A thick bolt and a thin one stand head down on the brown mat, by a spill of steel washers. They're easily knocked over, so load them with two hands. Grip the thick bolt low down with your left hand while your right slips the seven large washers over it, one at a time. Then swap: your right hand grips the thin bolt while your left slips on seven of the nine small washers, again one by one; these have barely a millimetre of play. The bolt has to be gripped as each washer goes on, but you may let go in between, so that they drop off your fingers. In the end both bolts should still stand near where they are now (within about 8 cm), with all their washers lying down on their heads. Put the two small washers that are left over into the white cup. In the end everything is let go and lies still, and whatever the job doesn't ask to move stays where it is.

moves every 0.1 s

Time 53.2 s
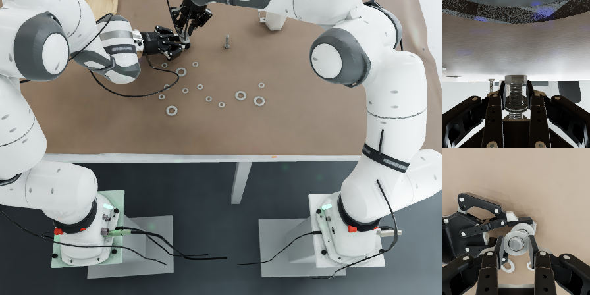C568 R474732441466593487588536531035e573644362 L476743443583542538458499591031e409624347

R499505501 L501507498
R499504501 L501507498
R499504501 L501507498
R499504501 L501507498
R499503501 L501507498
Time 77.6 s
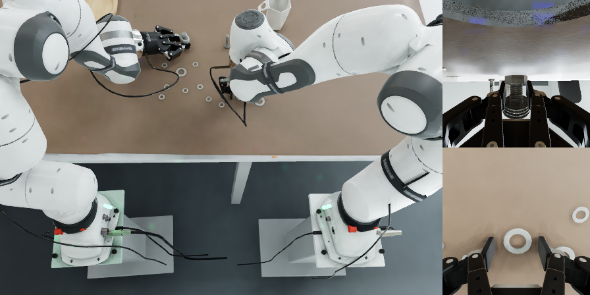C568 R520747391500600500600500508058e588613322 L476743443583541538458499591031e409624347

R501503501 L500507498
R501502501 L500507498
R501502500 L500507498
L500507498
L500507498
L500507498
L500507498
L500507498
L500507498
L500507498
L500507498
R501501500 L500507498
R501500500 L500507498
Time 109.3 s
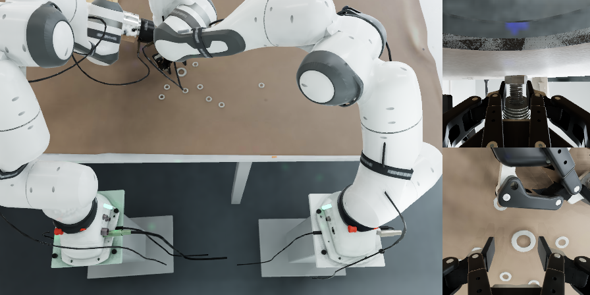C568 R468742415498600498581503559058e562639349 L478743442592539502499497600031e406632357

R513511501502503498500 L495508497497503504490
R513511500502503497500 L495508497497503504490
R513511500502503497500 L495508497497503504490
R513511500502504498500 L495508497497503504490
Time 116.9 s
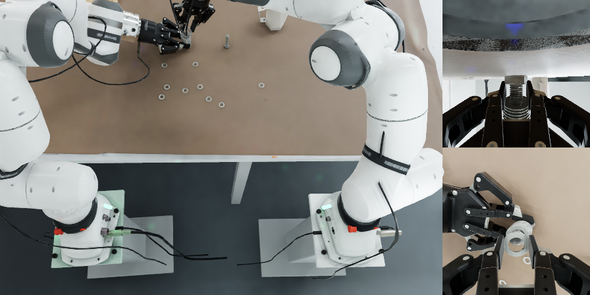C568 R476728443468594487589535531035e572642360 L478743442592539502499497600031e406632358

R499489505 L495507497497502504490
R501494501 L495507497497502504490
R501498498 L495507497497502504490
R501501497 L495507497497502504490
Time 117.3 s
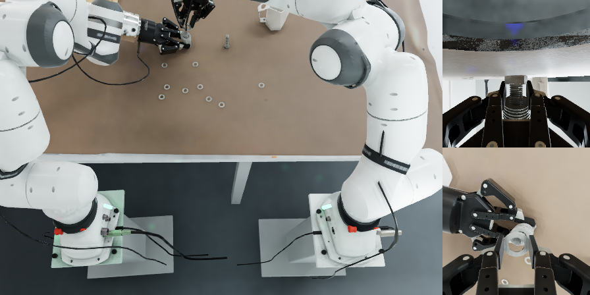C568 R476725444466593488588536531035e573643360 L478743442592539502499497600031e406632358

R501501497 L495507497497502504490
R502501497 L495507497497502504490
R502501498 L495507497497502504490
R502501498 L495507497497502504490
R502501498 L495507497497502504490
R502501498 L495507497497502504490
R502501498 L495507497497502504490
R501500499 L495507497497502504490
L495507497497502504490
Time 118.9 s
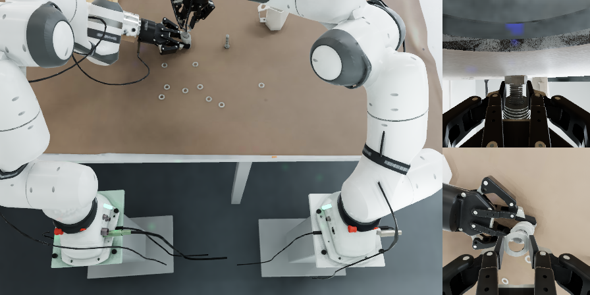C568 R476725443467593487588536531035e573642360 L478743442592539502499497600031e406632358

L495507497497502504490
L495507497497502504490
L495507497497502504490
L495507497497502504490
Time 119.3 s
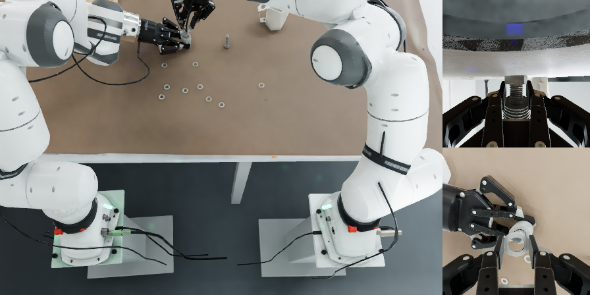C568 R476725443467594488588535531035e573642360 L478743442592539502499497600031e406632358

L495507497497502504490
L495507497497502504490
R500504500 L495507497497502504490
R499507499 L495507497497502504490
R499510499 L495507497497502504490
R499511499 L495507497497502504490
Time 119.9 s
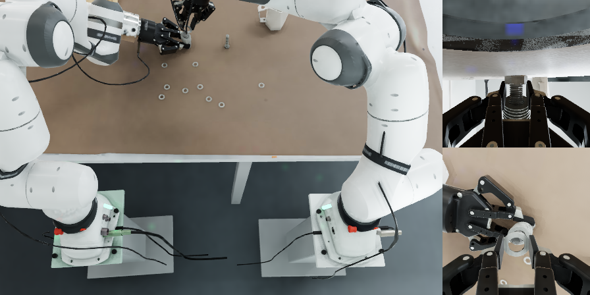C568 R476726443467594488588535531035e573642360 L478743442592539502499497600031e406632358

R499510500 L495507497497502504490
R498509501 L495507497497502504490
R497508501 L495507497497502504490
R496507501 L495507497497502504490
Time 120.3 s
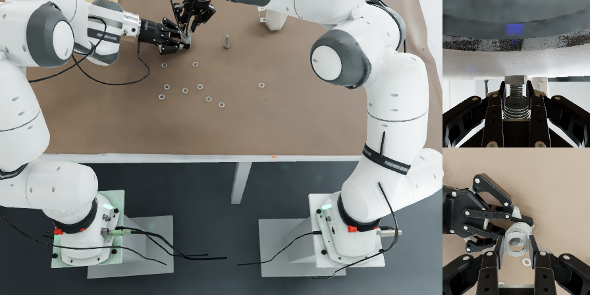C568 R476729443467594488588535531035e573642360 L478743442592539502499497600031e406632358

R495507501 L495507497497502504490
R493506501 L495507497497502504490
R492506501 L495507497497502504490
R492507501 L495507497497502504490
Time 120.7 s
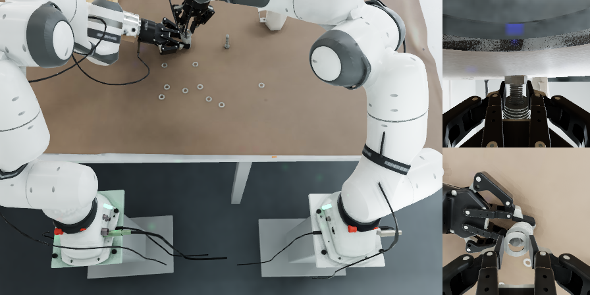C568 R476729442467594488588535531035e572642360 L478743442592539502499497600031e406632358

R492507501 L495507497497502504490
R492508502 L495507497497502504490
R493509502 L495507497497502504490
R493511502 L495507497497502504490
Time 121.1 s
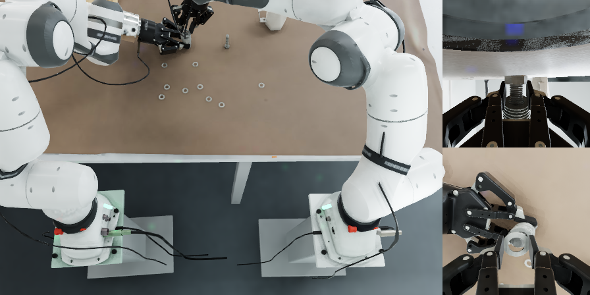C568 R475729442467594489588535532035e572642360 L478743442592539502499497600031e406632358

R495512503 L495507497497502504490
R497513503 L495507497497502504490
R496512503 L495507497497502504490
R496511503 L495507497497502504490
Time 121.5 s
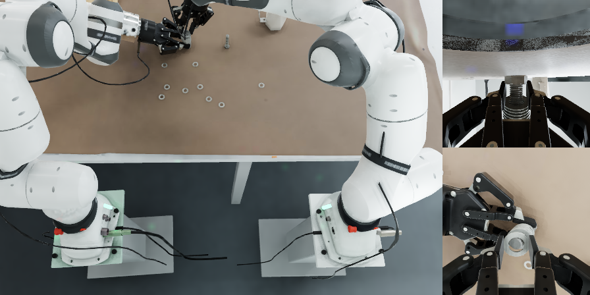C568 R475730442467594489588535532035e572642360 L478743442592539502499497600031e406632358

R496510502 L495507497497502504490
R496510502 L495507497497502504490
R496509502 L495507497497502504490
R497508502 L495507497497502504490
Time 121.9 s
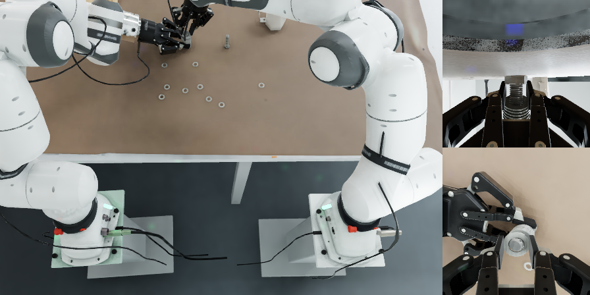C568 R475732442467594489588535531035e572643360 L478743442592539502499497600031e406632358

R497506503 L495507497497502504490
R497502503 L495507497497502504490
R497501502 L495507497497502504490
R497501502 L495507497497502504490
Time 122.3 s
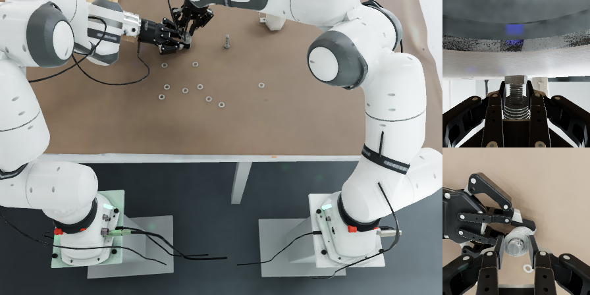C568 R475733442467594489588535531035e572643360 L478743442592539502499497600031e406632358

R497501501 L495507497497502504490
R497501501 L495507497497502504490
R498501501 L495507497497503504490
R498501500 L495507497497503504490
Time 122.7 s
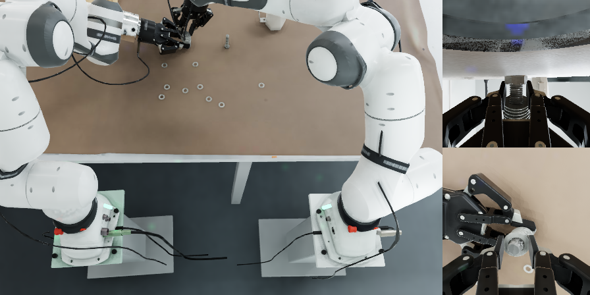C568 R475733443467594488588535531035e571644361 L478743443592539502499497600031e406632358

L496507496497503504490
L496507496497503504490
L496507496497503504490
L496507496498503504490
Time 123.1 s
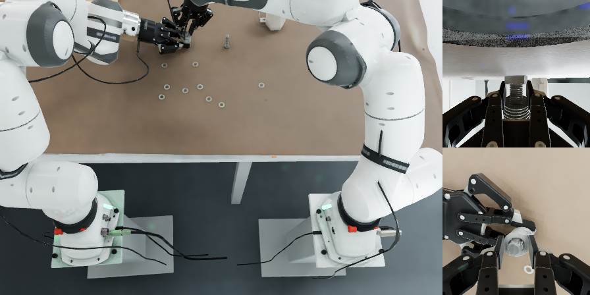C568 R474733443467593488588536531035e572644361 L478743443592540501499498600031e406633358

L497507496498502504490
L497507496498502503490
L497507496498502503490
R499500499501500499514 L497507496498502503490
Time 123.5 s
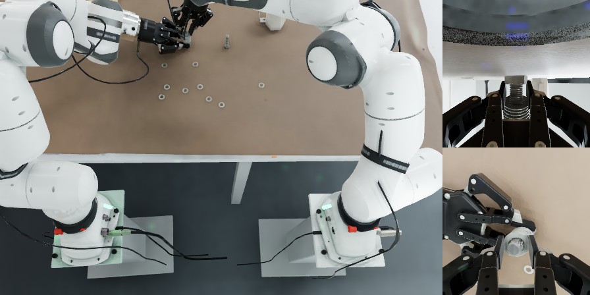C568 R474733443467593488588536531035e571645361 L478743443592540501499498600031e406633358

R499500499501500499513 L497507496498502503490
R499500499501500499513 L497507496498502503490
R500499500501500499506 L497507496498502503490
R504492504501501499504 L499502498498502503490
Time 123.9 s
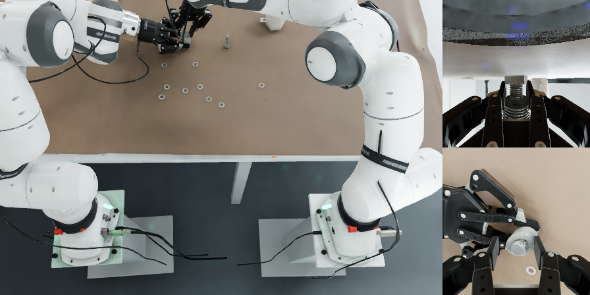C568 R473734442467593487588536532048e571645361 L478743443592540501499498600031e406633358

R504488504 L501497499498502503490
R504476504 L501494499498502503524
R504465503 L501490499498502503524
R506456502 L501490499498502503524
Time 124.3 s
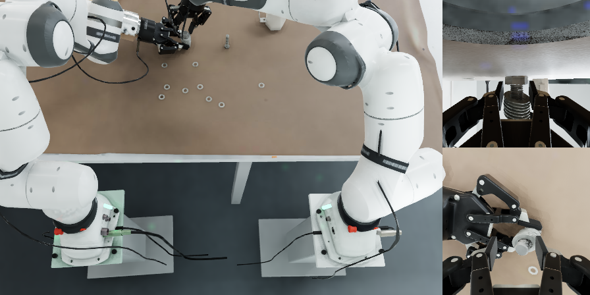C568 R472730443466593488588536531052e571645361 L477743442591540500500498600045e406633358

R508450499 L501489500498501503516
R513455497498503499486 L498487501498501502500
R517462495496506500486 L494485501498501502500
R521473493492511502488 L485481501498501502500
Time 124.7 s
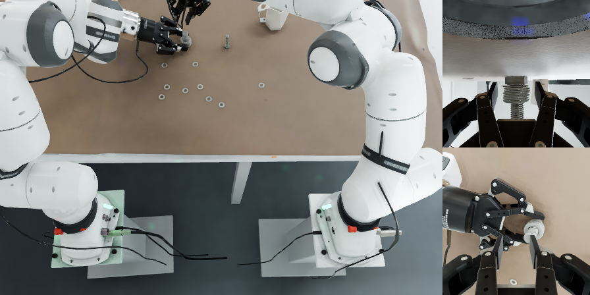C568 R472721444465593489589537528038e572643360 L477743443591541500501498600055e405633358

R525481491488515505500 L478477500
R528487488485518507500 L474471499
R531490486484520508500 L472464497
R531490484484521508500 L477451495
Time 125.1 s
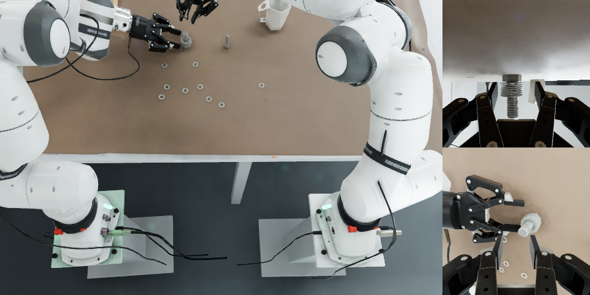C568 R477720445457589484589545507038e576641361 L470741445591542500500498600055e404632357

R531489483485521508500 L482441493
R530489483485522508500 L487435491
R531489483486522508500 L490433489
R531489483486522508500 L495444485499503502487
